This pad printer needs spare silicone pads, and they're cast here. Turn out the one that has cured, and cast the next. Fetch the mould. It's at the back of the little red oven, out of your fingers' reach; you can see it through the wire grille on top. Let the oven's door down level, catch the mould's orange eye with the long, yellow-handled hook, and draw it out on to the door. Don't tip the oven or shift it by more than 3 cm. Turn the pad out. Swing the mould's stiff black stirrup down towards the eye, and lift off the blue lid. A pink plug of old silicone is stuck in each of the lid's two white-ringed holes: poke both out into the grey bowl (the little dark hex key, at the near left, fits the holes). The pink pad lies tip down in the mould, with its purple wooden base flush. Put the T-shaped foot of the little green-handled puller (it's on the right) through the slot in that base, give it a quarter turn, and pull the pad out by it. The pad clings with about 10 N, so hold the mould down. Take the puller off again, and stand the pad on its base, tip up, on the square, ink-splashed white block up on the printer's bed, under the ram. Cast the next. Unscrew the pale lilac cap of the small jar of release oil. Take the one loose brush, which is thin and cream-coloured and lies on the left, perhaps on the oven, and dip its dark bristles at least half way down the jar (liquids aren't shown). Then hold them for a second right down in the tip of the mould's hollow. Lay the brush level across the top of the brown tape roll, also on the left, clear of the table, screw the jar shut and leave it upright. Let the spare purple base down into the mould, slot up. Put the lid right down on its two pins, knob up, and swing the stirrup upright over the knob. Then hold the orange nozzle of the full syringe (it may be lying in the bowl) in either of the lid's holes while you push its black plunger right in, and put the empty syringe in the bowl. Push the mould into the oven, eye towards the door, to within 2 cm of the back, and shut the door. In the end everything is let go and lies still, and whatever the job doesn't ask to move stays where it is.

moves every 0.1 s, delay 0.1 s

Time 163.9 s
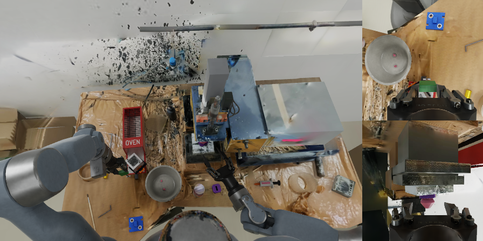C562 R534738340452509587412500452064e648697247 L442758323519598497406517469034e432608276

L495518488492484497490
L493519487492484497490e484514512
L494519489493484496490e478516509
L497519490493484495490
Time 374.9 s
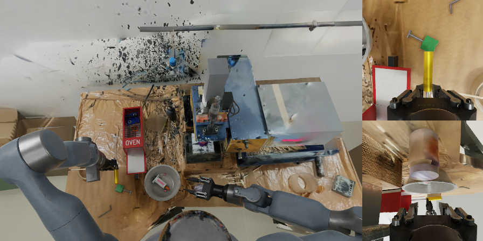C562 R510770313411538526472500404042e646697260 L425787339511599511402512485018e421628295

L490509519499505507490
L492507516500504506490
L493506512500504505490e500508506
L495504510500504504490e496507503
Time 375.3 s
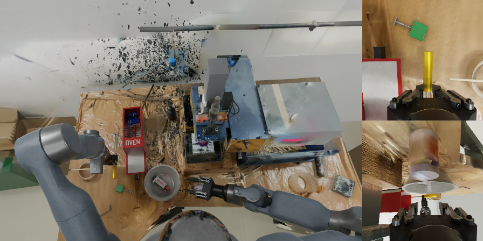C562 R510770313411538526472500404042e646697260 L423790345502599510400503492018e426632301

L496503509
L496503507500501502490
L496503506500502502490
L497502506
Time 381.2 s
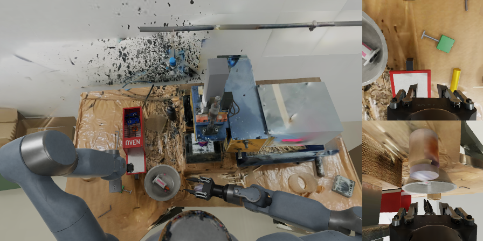C562 R510770313411538526472500404042e646697260 L442782334495595529401498489040e425623293

L513506488501500500500e494507503
L512505491503499500500e492509504
L513506488
L510505490501499499500
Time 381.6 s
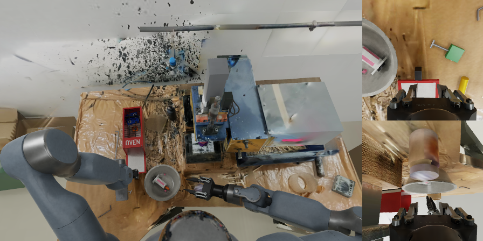C562 R510770313411538526472500404042e646697260 L447784330495595532401498489040e425626295

L508504493
L507504493501499500500
L505503495
L505503494
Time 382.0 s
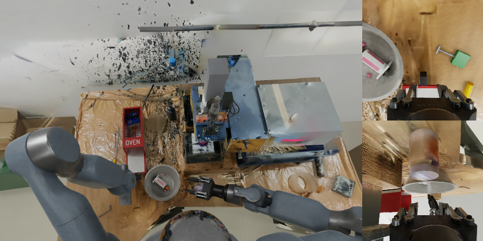C562 R510770313411538526472500404042e646697260 L449785329495594534401499487040e425628297

L504502496501500500500
L504502496e494506502
L504502495e493507502
L504501497
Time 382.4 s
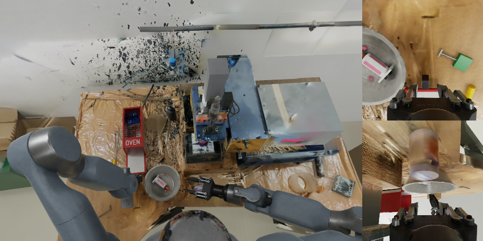C562 R510770313411538526472500404042e646697260 L450786327495594535401499487040e424630298

L502501499
hold
hold
hold
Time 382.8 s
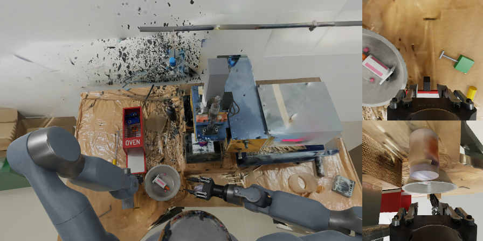C562 R510770313411538526472500404042e646697260 L451786327495594535401499487040e424631299

hold
L500506502
L500512504
L499513505
L500509505
L500507504
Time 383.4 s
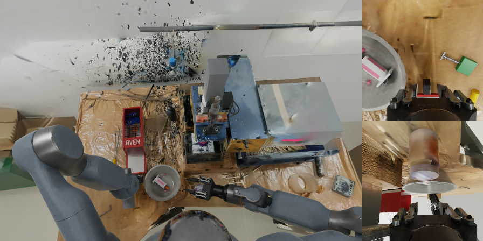C562 R510770313411538526472500404042e646697260 L450790328495594534401499487040e423635301

L500506504
L500505503e495508503
L501505503e494508502
L500505502
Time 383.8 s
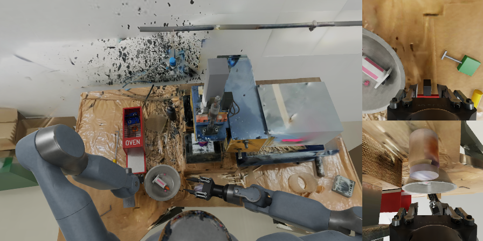C562 R510770313411538526472500404042e646697260 L451793329495594535401499488040e423637303

L499505502
L499504503
L500502502
hold
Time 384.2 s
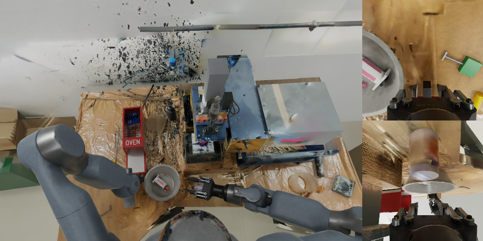C562 R510770313411538526472500404042e646697260 L450794330495594535401499487040e422639303

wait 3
L500500500500500500494
L500500500500500500494
L500500500500500500488
L500500500500500500488
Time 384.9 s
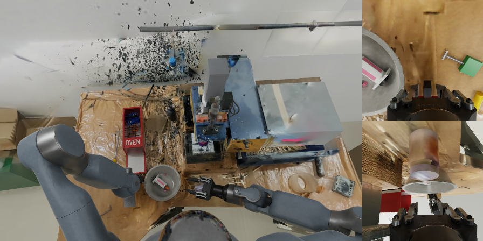C562 R510770313411538526472500404042e646697260 L450794330495594535401499487032e422639303

L500500500500500500488
L500500500500500500488
L500500500500500500488
L500500500500500500489
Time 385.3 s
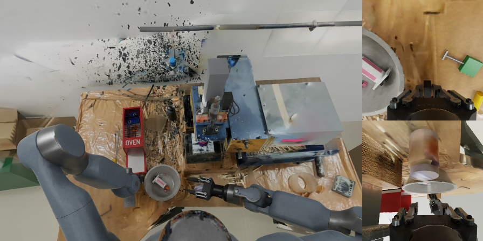C562 R510770313411538526472500404042e646697260 L451794330495594535401499488016e422639303

L499500500500499501491
L499500500500499501494
L500500500500500500495
L500487500498500500504
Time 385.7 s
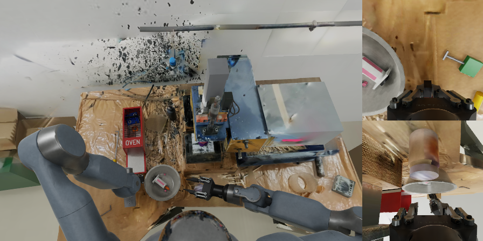C562 R510770313411538526472500404042e646697260 L451794330494594535401499487016e422637302

L500473500496500499500
L499466504495500499500
L499465507495500499500
L498467512495500499500
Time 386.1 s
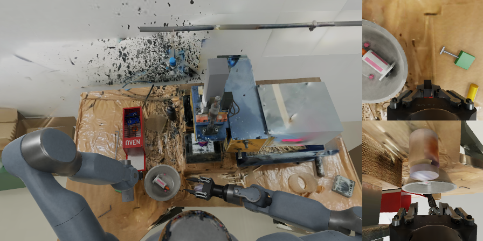C562 R510770313411538526472500404042e646697260 L450783330495596527401499487016e421628294

L497468516496500500500
L497470521496500500500
L496472524496500499500
L495475529496500499500
